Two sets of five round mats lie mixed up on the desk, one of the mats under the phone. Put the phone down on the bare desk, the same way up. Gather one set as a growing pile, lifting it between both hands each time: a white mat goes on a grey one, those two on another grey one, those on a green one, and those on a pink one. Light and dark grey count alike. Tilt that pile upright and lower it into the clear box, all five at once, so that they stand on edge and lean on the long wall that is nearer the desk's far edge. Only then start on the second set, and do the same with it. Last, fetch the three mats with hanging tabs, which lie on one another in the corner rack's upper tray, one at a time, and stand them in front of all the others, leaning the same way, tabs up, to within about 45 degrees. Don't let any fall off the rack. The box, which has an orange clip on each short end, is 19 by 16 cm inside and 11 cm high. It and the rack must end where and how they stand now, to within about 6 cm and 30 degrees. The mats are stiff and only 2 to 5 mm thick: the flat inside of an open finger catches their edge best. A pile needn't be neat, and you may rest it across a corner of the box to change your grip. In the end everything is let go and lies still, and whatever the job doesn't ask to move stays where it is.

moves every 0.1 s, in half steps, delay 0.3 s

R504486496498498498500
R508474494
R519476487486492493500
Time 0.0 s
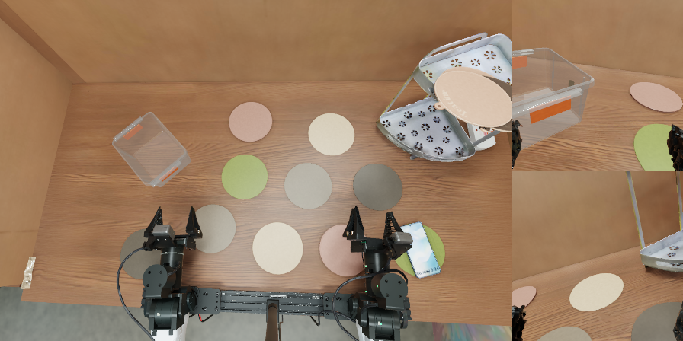C573 R563685274505504600596528494092 L432690276499510600599487503092

R525476483475486489500
R523492481467478486500
R509496484465466484500
R507498484467460482500
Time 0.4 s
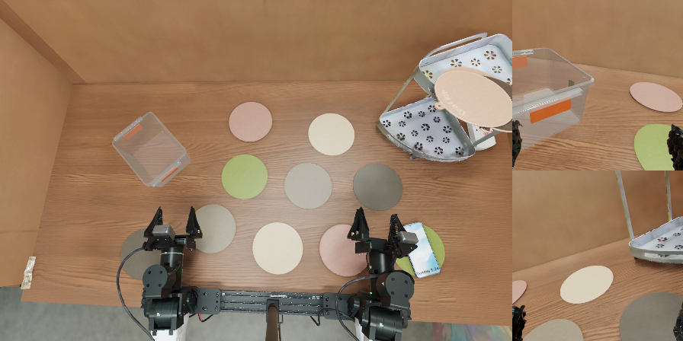C573 R571688271511520597595527484092 L432690276499510600599487503092

R509496488469458480500
R515494489473458477500
R524494491475460473500
R534496490474462471500
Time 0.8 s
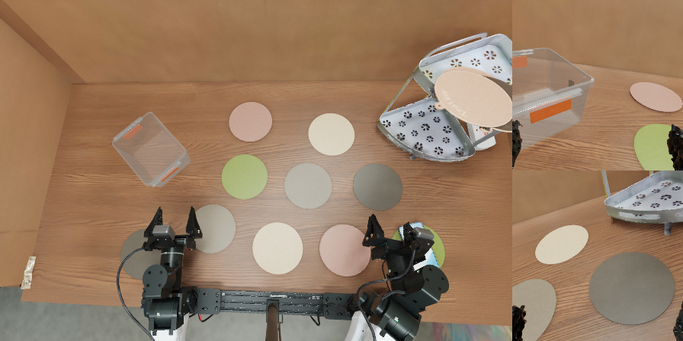C573 R576694267504544590596524484092 L432690276499510600599487503092

R542500490472464469500
R550504489470468467500
R555510487468470468500
R561516483464474468500
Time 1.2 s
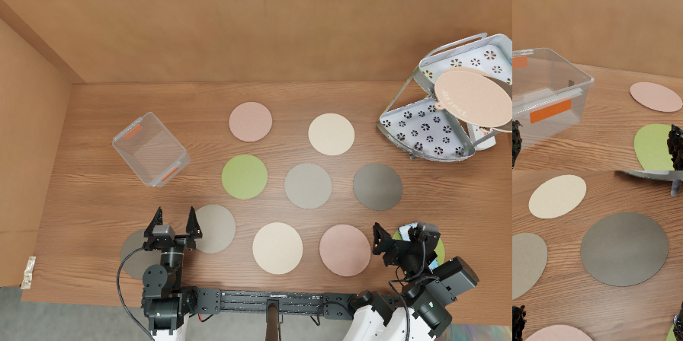C573 R580699263492564577598520493092 L432690276499510600599487503092

R565522479460476470500
R567524477461478472500
R569528474459478474500
R567532475457480474500
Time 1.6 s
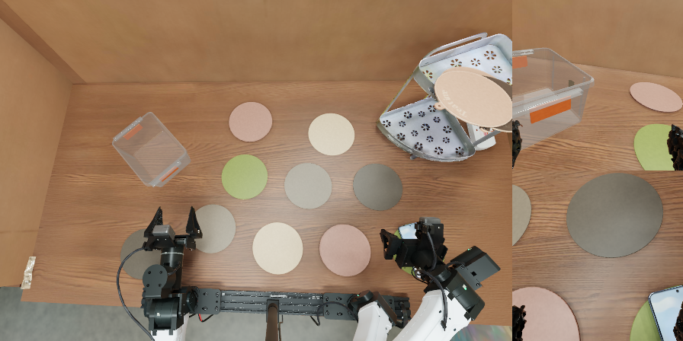C573 R588704260488581557599512504092 L432690276499510600599487503092

R567532473455480476500
R567532473453482476500
R565534473453480478500
R561534477457480480500
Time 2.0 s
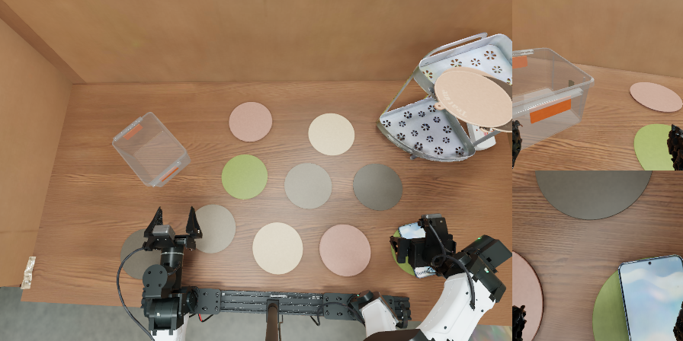C573 R596710256491592539599506510092 L432690276499510600599487503092

R555530481461482482500
R549522485469484482500
R538510492479488485500
R532510496483490489500
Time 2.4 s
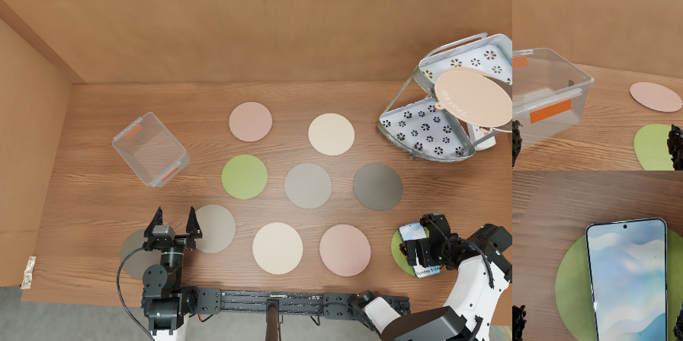C573 R605718251495599513598503517092 L432690276499510600599487503092

R528510501488490491500
R524512503490492493500
R520510503492492492500
R518506507496492492500
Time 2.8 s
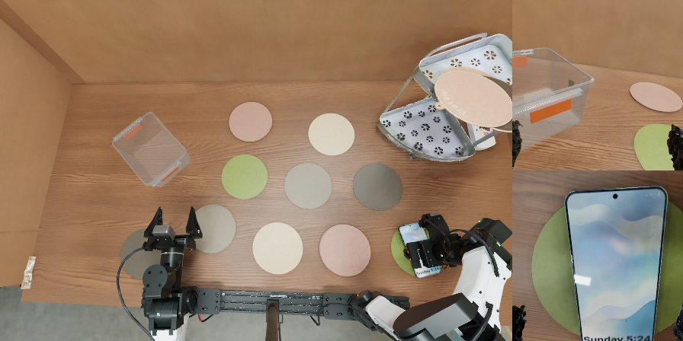C573 R607721249497600503598502520092 L432690276499510600599487503092

R510504505496492496500
R504506502496494498500
R498508500496494500500
R498506502
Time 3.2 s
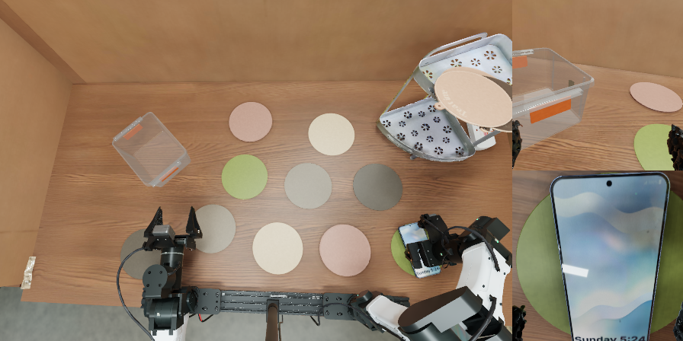C573 R609722248499600500598501521092 L432690276499510600599487503092

R498504502
R498504502
R498504502
R498504502
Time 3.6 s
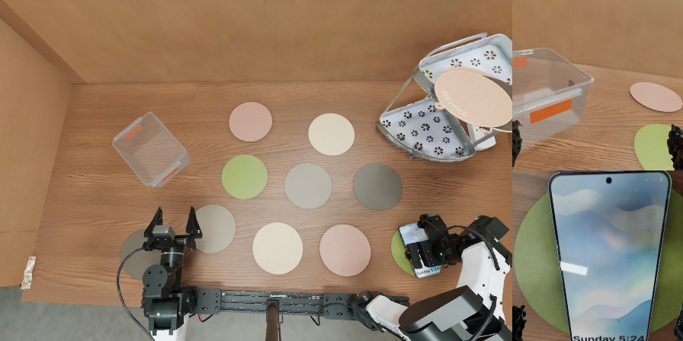C573 R609723248499600499598501522092 L432690276499510600599487503092

R498504502
R500504502
hold
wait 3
R508510502
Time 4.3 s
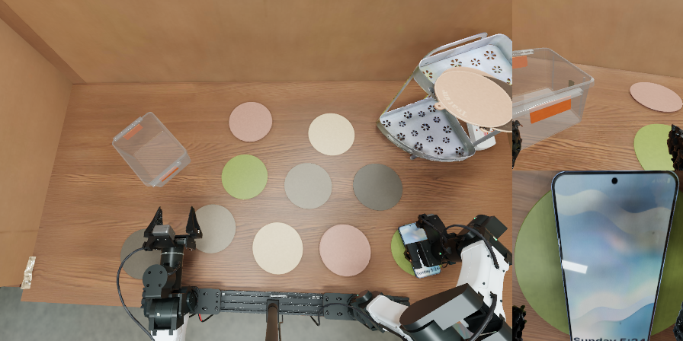C573 R608723248499600498597502524092 L432690276499510600599487503092

R516518501502500498500
R512528499
R504530494
R495530488
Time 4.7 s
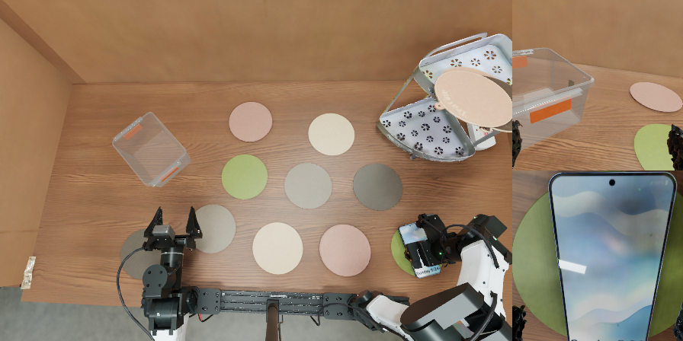C573 R610725249500600499597500524092 L432690276499510600599487503092

R493522488
R495518490
R498518492
R495522490
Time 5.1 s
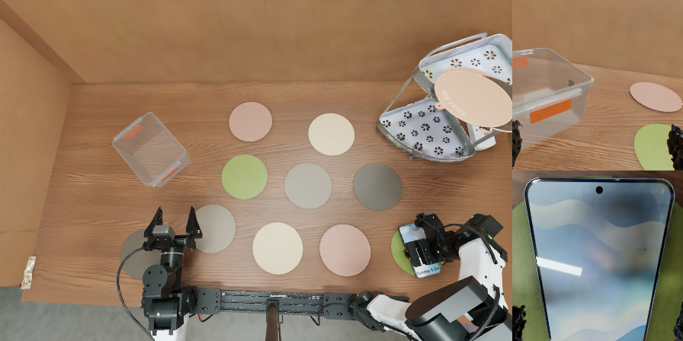C573 R610729249501600499597500525092 L432690276499510600599487503092

R495518490
R495516490
R497514490
R495512490
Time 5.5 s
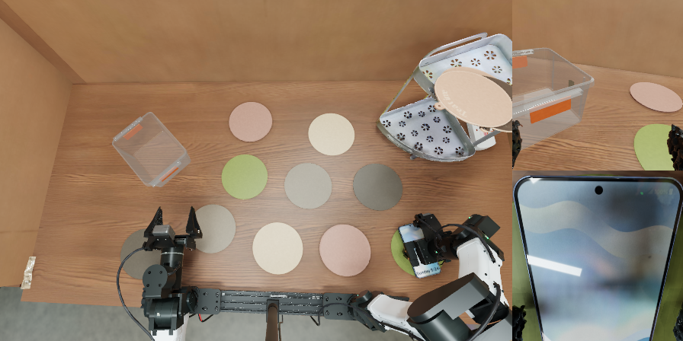C573 R610731249501600499597500525092 L432690276499510600599487503092

R495508490
R496506492
R498506492
R498506492
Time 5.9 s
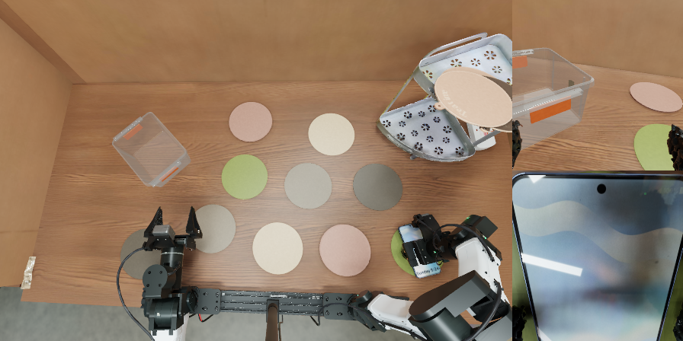C573 R610732249501600499597500525092 L432690276499510600599487503092

R497504490
R498504492
R500502494
R500502494
R500502494
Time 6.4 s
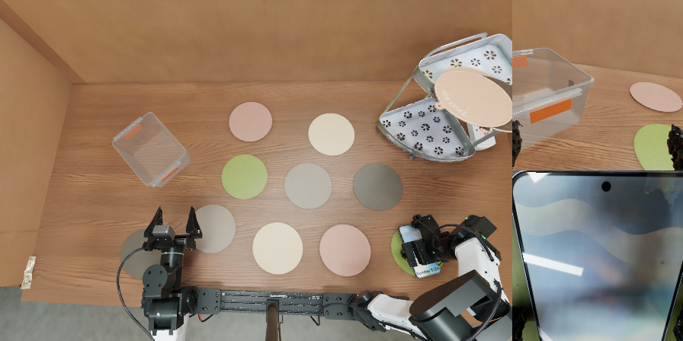C573 R610733249500600499597500525092 L432690276499510600599487503092

R500502494
R500502494
R498502496
R498502496
R498502496
R498502496
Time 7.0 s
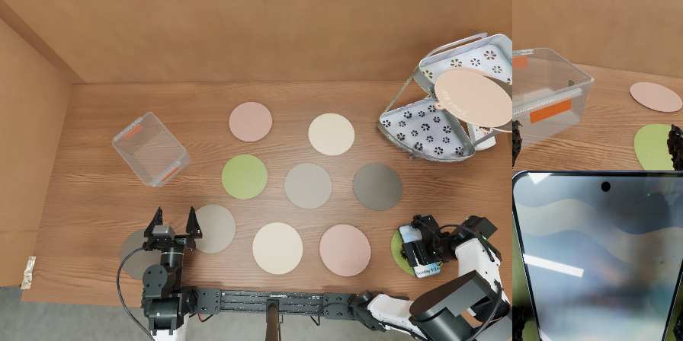C573 R610733249500600500597500525092 L432690276499510600599487503092

R498502496
R498502496500502502495
R498502496500502502495
R496502496500502502492
R496502496498502502492
R496502496498502502492
R496500498498500502492
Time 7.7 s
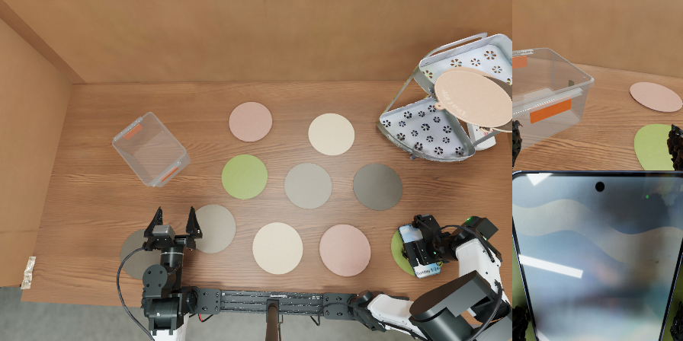C573 R610733249500600500597500525085 L432690276499510600599487503092

R496500498498500500492
R496500498498500500492
R496500500498500502492
R496500500500500502495
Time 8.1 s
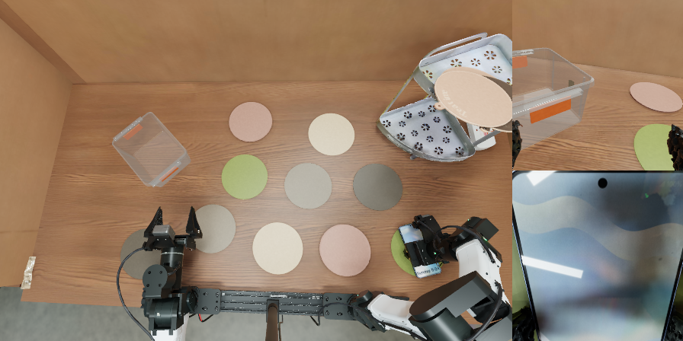C573 R610733249500600500597500524075 L432690276499510600599487503092

R496500500500500502495
R502486504500500500506
R506472508502500496500
R515444511
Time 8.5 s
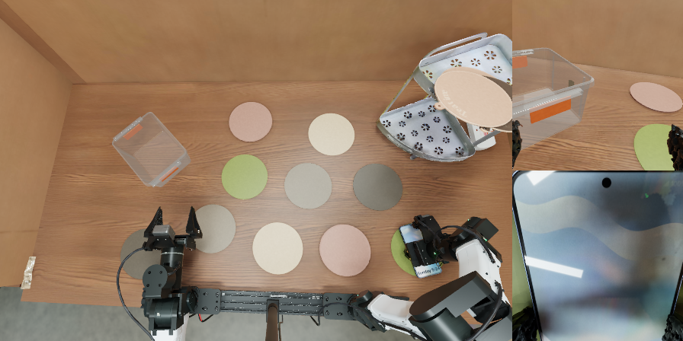C573 R610733249500600500597500524075 L432690276499510600599487503092

R525418521504500494500
R565418549509500488500
R598426573517500481500
R596446571515498483500
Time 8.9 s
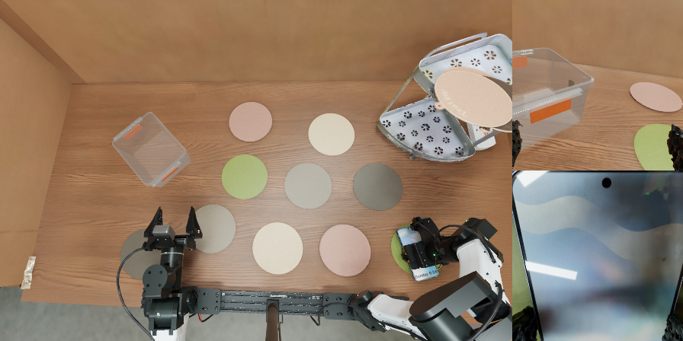C573 R608728246493600494597508524075 L432690276499510600599487503092

R585470562508498492500
R583478560506498494500
R587476562508498492500
R589476561509498489500
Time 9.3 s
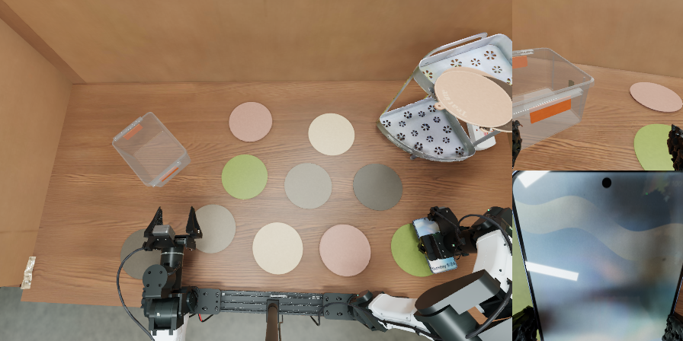C573 R618723254497600497597504523075 L432690276499510600599487503092

R591478563509498489500
R587482560509498489500
R587486560507498490500
R587488560508496492500
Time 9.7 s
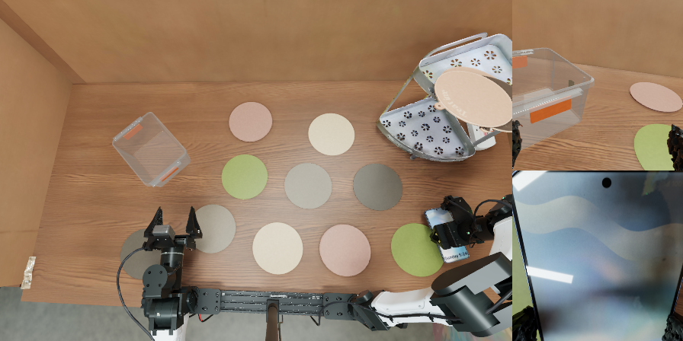C573 R630723262497600497597504523075 L432690276499510600599487503092

R585488560507496490500
R581494556509496489500
R575496550507496490500
R566496545508496492500
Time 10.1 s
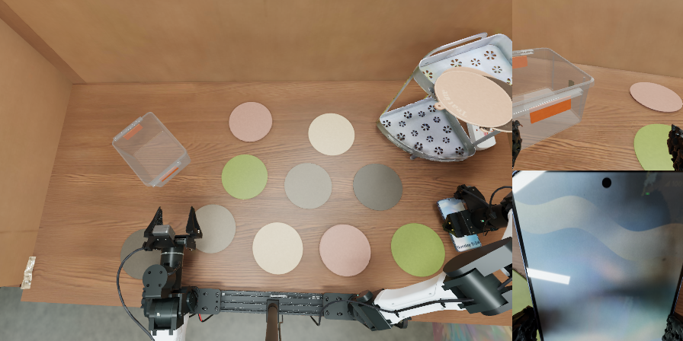C573 R641726269497600497597504523075 L432690276499510600599487503092

R550496533508496492500
R539498526509496489500
R525496517508496492500
R519494511506498494500
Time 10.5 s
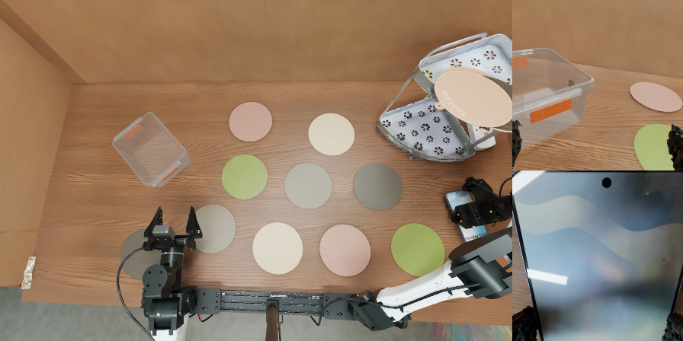C573 R648730274497600496597504523075 L432690276499510600599487503092

R514492509506498496500
R514498509506498496500
R514504509506498494500
R512506509506496494500
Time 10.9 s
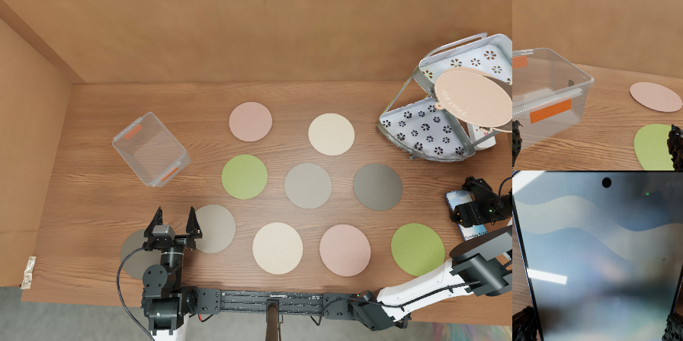C573 R648731275497600496597504523075 L432690276499510600599487503092

R511506509504496496500
R513504511504496496500
R515504511506496496500
R515506511506496496500
R515506511506496496500
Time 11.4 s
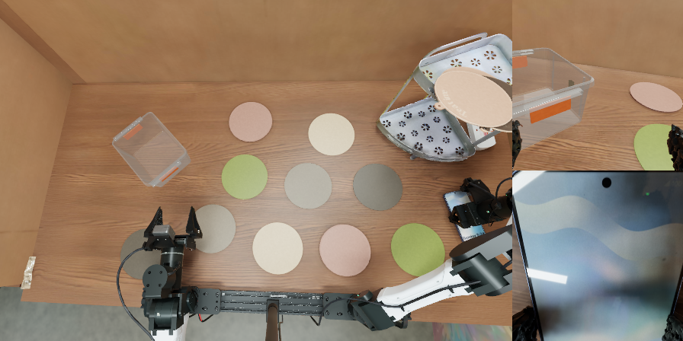C573 R648733274497600497597504523075 L432690276499510600599487503092

R515506511504496496500
R515506511504496496500
R515506511506496496500
R515506511506496496500
R508504508
R502504504
R502504504
R502504504
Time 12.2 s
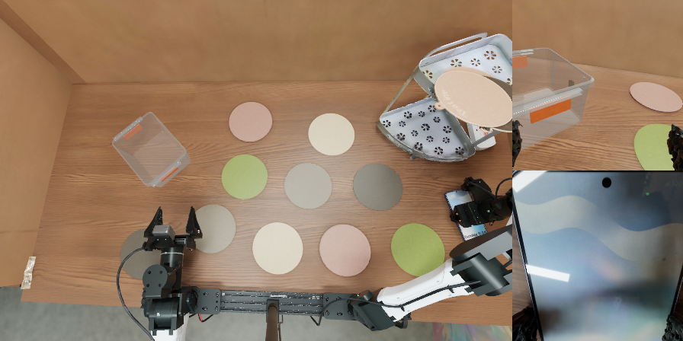C573 R650733275499600498597501524075 L432690276499510600599487503092

R502504504
R502504504
R502504504
R502504504
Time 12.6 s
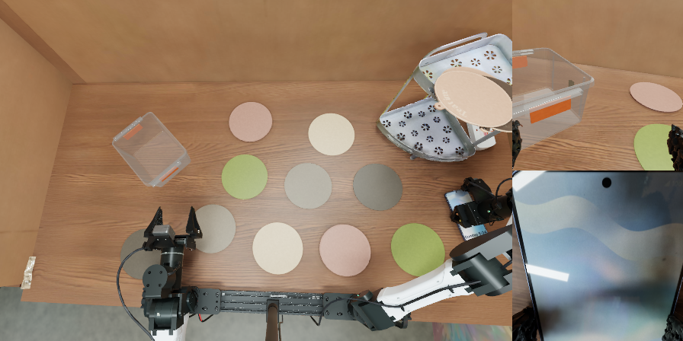C573 R650733275499600498597501525075 L432690276499510600599487503092

R500504504
R500504504
R500504502
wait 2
R498502502500502500518
R498502502500502500518
R496502500498502502511
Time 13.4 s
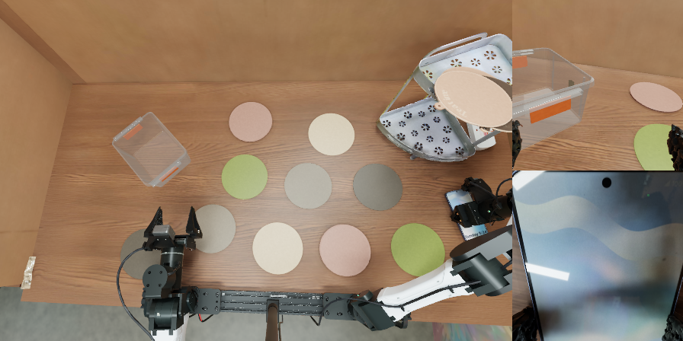C573 R650733276500600499597501525075 L432690276499510600599487503092

R494502496
R494502498
R496502498
R500484500500500498500
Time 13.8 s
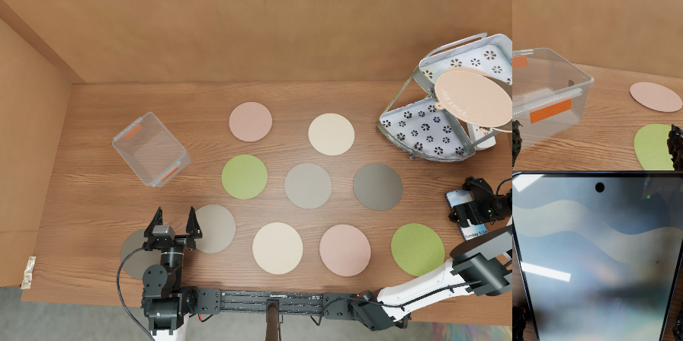C573 R651733276500600500597500525091 L432690276499510600599487503092

R504466504502500496500
R504436504504500494500 L500490500
R506408508506500492500 L500480500
R517390513509500486500 L500474500
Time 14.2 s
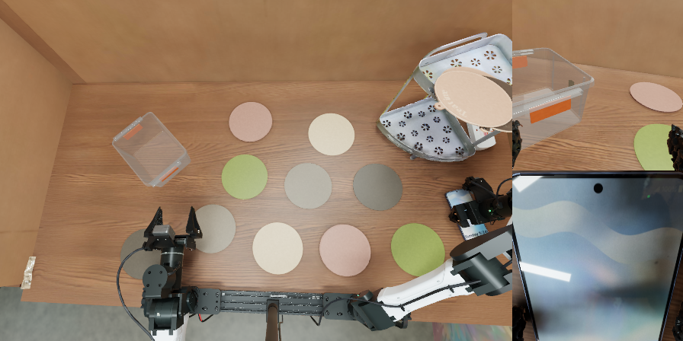C573 R651733276500600500597500524091 L432690276499510600599487503092

R493398510511502485500 L512472493496502500500
R460410502509502488500 L521470487492504498500
R442418497508504492500 L523460487494502498500
R434428499510504491500 L519456487494498496493
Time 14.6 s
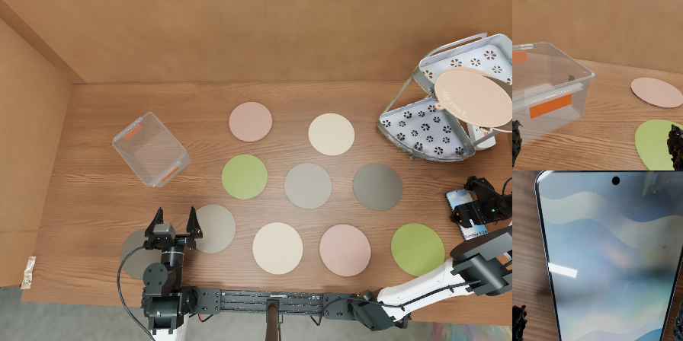C573 R648728274496600497597504523091 L434694275501517599599488501092

R426440506512502491500 L517466487488496497493
R416446502510504493500 L517472487486496497500
R416446502510504493500 L517474489486494495495
R416448502512504491500 L517474489486494495495
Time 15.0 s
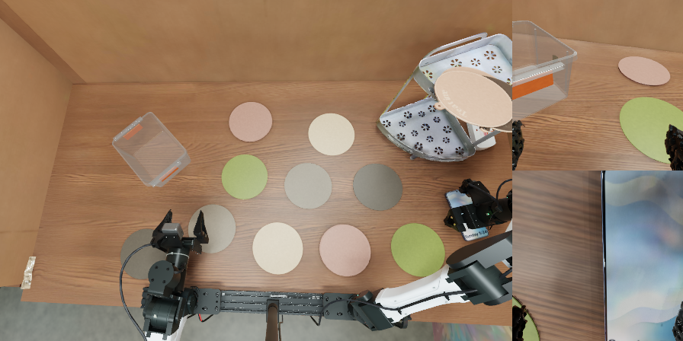C573 R638725271494600496598506521091 L439695273506527596599488497086

R416450502512506491500 L518474491484494495500
R416454500512506493500 L518474493486494493495
R416458500512506493500 L522474495486494493495
R416460500512506495500 L524478495486494491500
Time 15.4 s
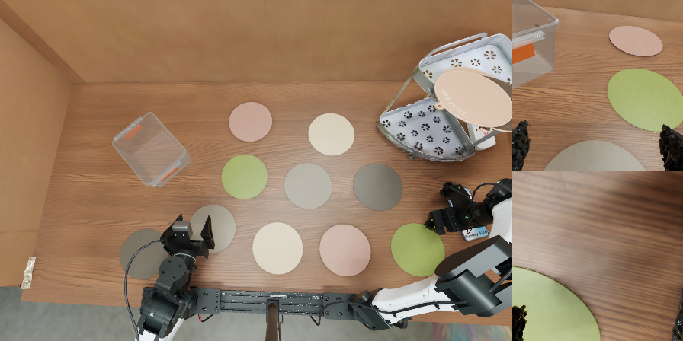C573 R623725268492600496598509519091 L445699270509542590599488496082

R416462500510506495500 L526478497484494491500
R416464500512506495500 L528478497484494491500
R416468498512508495500 L532478498484496491500
R416468498512508495495 L534480498485496489492
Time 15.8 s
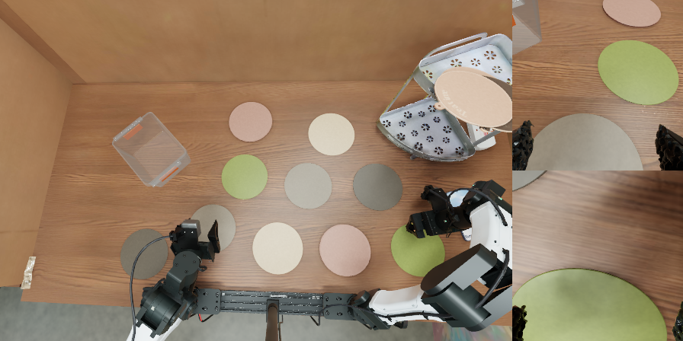C573 R607724266489599495598511516091 L450703267511557581599487496077

R416470498512508495495 L536482498483498489492
R416474498512508497493 L538484498483498489500
R414476498512508497492 L542484500481500489495
R414476498512510497492 L548488498481502487495
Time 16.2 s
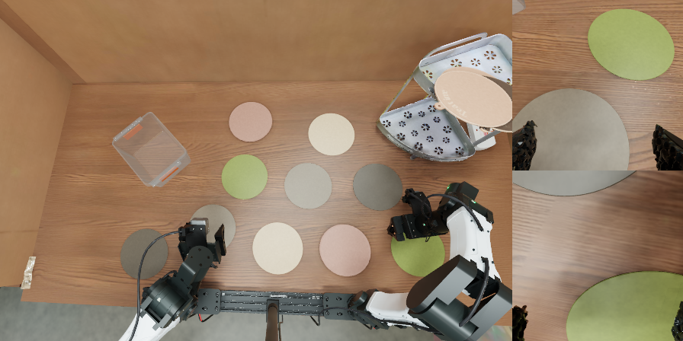C573 R594724263488599495598513514087 L454706264512567573599487497070

R414478496512510499494 L550488497479502487500
R416480496514510499492 L552490495479504487495
R414482496514510499492 L554490495479504487495
R414482496512510501494 L556492495479504487500
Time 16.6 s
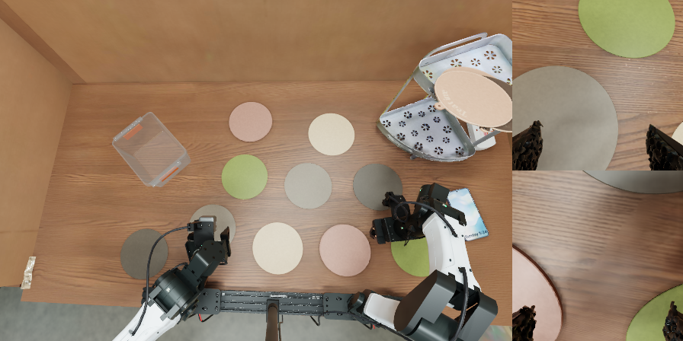C573 R580724261486599494598514512078 L459709262512577562599486498066

R414482496512512501492 L556494495477504487495
R414484494512514503492 L556494495477504487495
R412486495512514503493 L558494495477506487500
R412486495512514503492 L560496495477506485495
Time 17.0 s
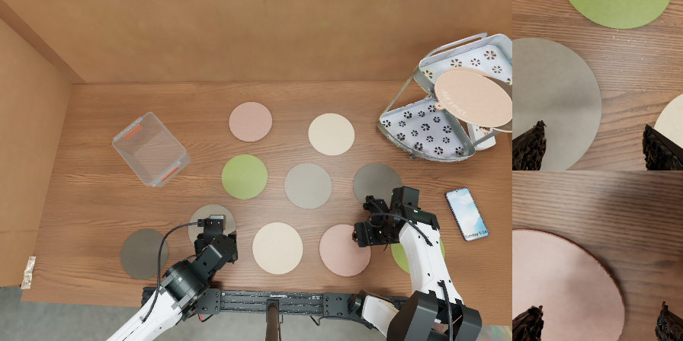C573 R563725258485599495598516510065 L465714259514587548599485498058

R411488493510514505492 L562496497477506485495
R411488491510516505493 L562496497477506487500
R411490491508516506492 L564496499477506485500
R411492489508516508492 L566498501477506485500
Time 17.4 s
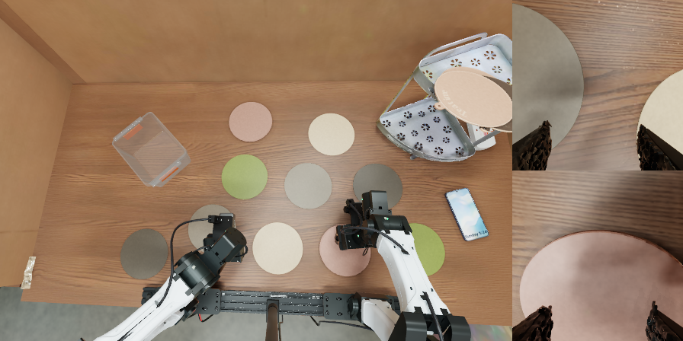C573 R549725256483598496598517508054 L470718256516593533599484498052

R413492488508516508494 L566500499477506485500
R413492488506516508495 L568500501479506485492
R419490492506516508500 L566500501481506485492
R430492494506516506500 L560498503483506487500
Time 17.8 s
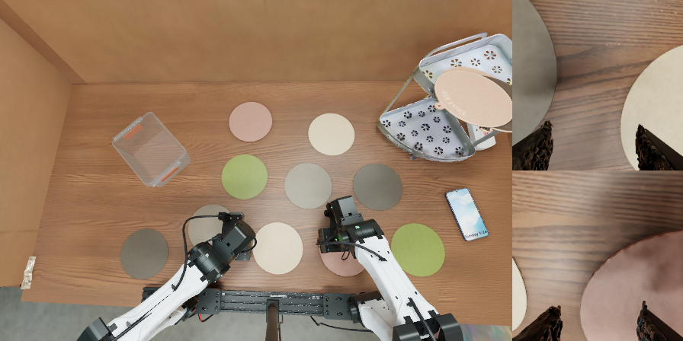C573 R534727253481598497598519505045 L476723254518597518598482499050

R442492495504514506500 L554496505485504487500
R462490500506512506500 L547488510491504488500
R470492504508510504500 L543490510495504488500
R470494504508506504500 L539492510495502490500
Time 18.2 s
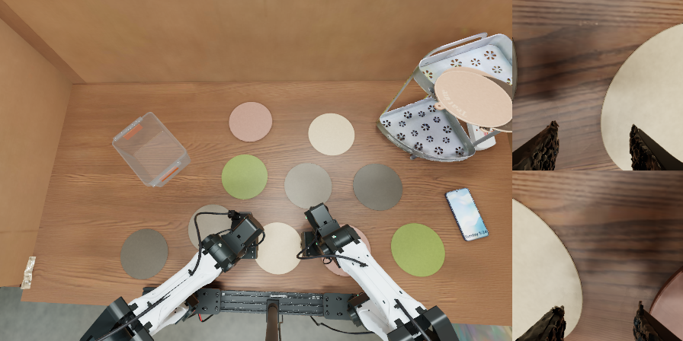C573 R524728251480598497598520501043 L480726252519598507598481499045

R474496499506504504500 L536496508495502490500
R478496499508502504500 L535496510496502492500
R482492501508502504500 L535492512500502492500
R490492501508500502500 L529490511500502492500
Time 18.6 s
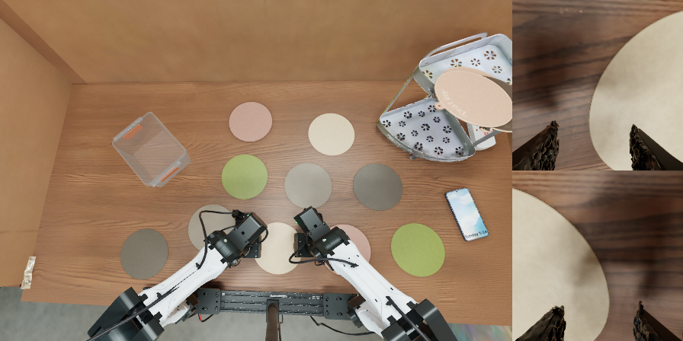C573 R520729251479598497598521497043 L482728251521598501598479499045

R494490502508500502500 L524488509502502492500
R496488504508498502500 L518492507500500494500
R496488504508498502500 L514494505
R496488504510498501500 L514494505
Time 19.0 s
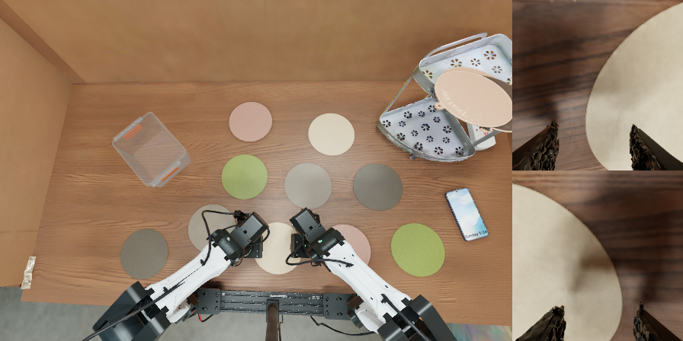C573 R518730250478598497598521496043 L483729251521598499598479499045

R496488504510498501500 L514494505
R498488506508500502500 L512494505
R498490506506500502500 L512494505
R500496504 L512494505
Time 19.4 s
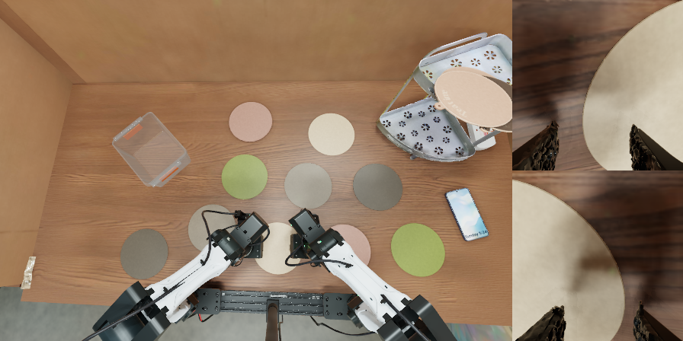C573 R518730250478597497597522497043 L483729251521598499598479499045

L512494505
L510494505
L510494507
L510494507
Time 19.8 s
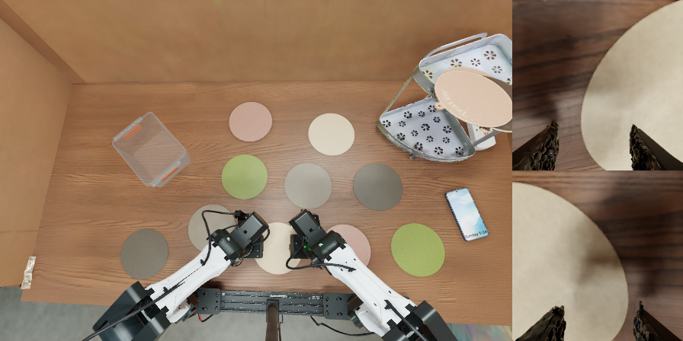C573 R518729251477597500597523497043 L483729250522598499598478499045

L508494508
L506494506
L502496502
hold
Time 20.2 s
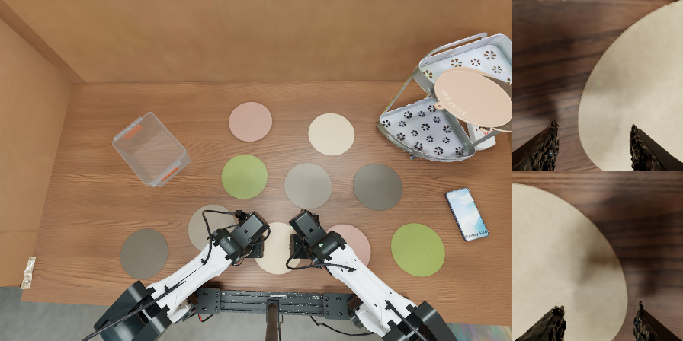C573 R518729251477597500597523497043 L484729251523597499597477499045

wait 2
R500504498 L500504498
R502510496 L500510496
R504514492498500500500 L500514494498502500500
R505516490496500498500 L493522488
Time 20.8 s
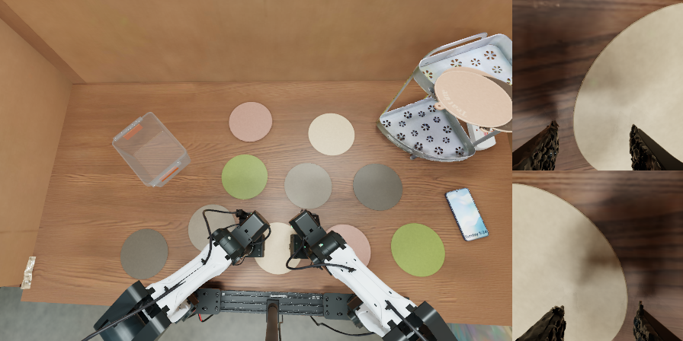C573 R518729251477597500597523497043 L485729251523597499597477499045

R504512492 L489520487494502504500
R502508496 L487518485496500504500
R500506496 L487516485496500504500
R500506496 L485516485496500504500
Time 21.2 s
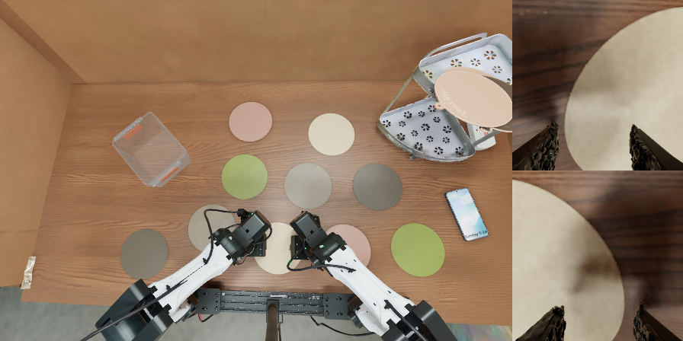C573 R518730250477597500597523497043 L486729252525597500597475498045

R500506496 L483516485494500506500
R502506496 L483516485494500506500
R500506496 L483516487496500506500
R500506498 L485512489
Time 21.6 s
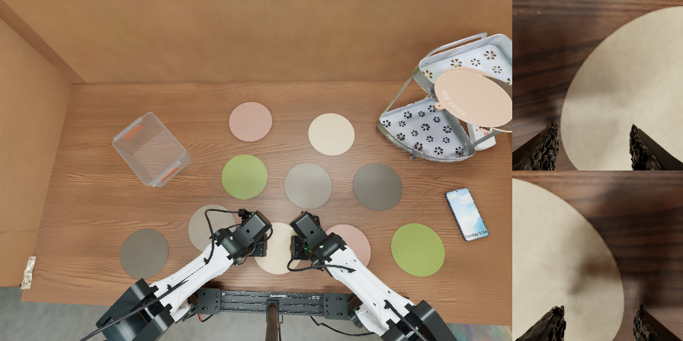C573 R518730250477597500597523498043 L487729252525597500597475498045

L492508492
L496502498
hold
hold
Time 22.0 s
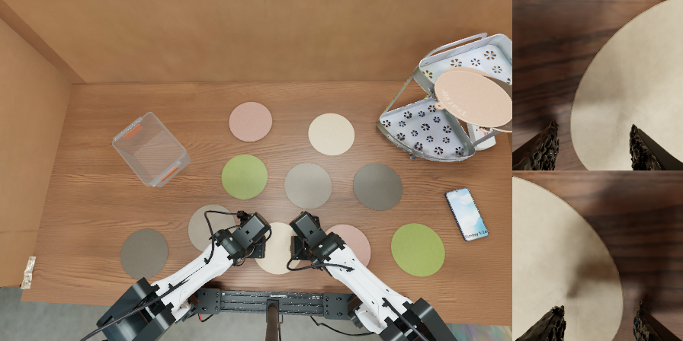C573 R518731249478598499597522497043 L485731250523597499597477498045

hold
R496504500 L502506500
R490510501 L506512500498498500500
R490512499 L510514499
R494510496 L510510499
R494510496 L512510499
